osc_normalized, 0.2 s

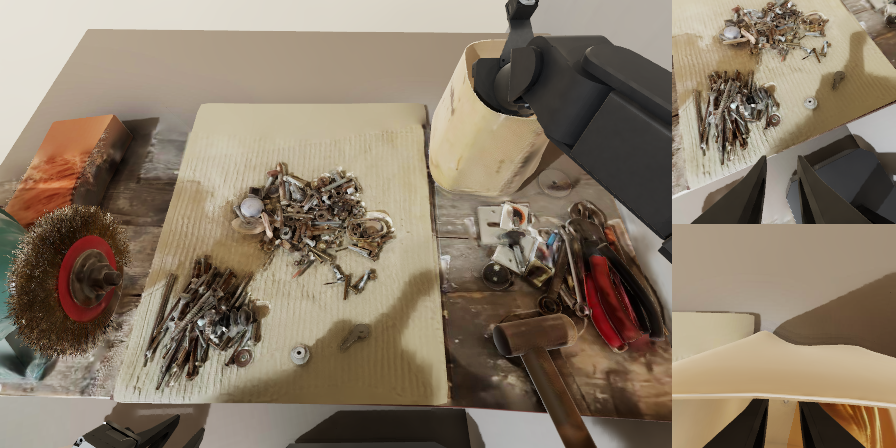R 737 -115 117, 56 2 -83, 3 -100 0, 23. L 317 242 137, 64 -28 -72, -41 -91 0, 24. Camera 355 109 507, 42 -2 -91, 0 -100 1

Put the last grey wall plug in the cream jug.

[0.011, -0.007, 0.076, -0.009, 0.043, -0.012, 0.53, 0.000, 0.000, 0.000, 0.000, 0.000, 0.000, 0.53]
